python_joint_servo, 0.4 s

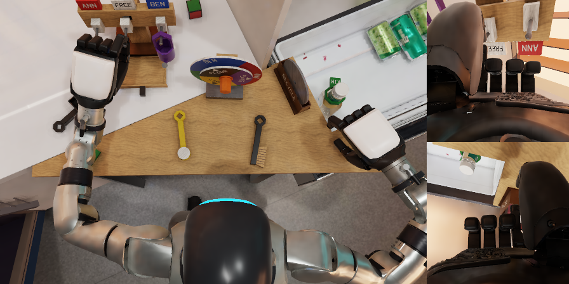R joints 19 -59 -45 10 -26 -68 14, 244 -257 78, 16 57 -81, 73 48 49, 33, tips -64 76 186, -70 127 192, -56 85 122, -74 95 116, -93 101 109. L joints -23 67 -20 16 34 -14 51, 430 210 181, 85 -49 -19, -13 15 -98, 4, tips -24 -83 190, -25 -110 194, -29 -83 134, -49 -87 131, -70 -93 128. Camera 81 27 878, 18 0 -98, -1 -100 0
right.servo_j([0.335, -1.036, -0.790, 0.171, -0.457, -1.192, 0.249])
right.gripper.move(0.033)
right.move_thumb(-0.064, 0.076, 0.186)
right.move_index(-0.070, 0.127, 0.192)
right.move_middle(-0.056, 0.085, 0.122)
right.move_ring(-0.074, 0.095, 0.116)
right.move_little(-0.093, 0.101, 0.109)
left.servo_j([-0.404, 1.162, -0.350, 0.280, 0.592, -0.245, 0.898])
left.gripper.move(0.004)
left.move_thumb(-0.024, -0.083, 0.190)
left.move_index(-0.025, -0.110, 0.194)
left.move_middle(-0.029, -0.083, 0.134)
left.move_ring(-0.049, -0.087, 0.131)
left.move_little(-0.070, -0.093, 0.128)

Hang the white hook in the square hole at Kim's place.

right.gripper.move(0.036)
right.move_thumb(-0.064, 0.077, 0.186)
left.servo_j([-0.424, 1.148, -0.363, 0.293, 0.604, -0.249, 0.893])
left.gripper.move(0.000)
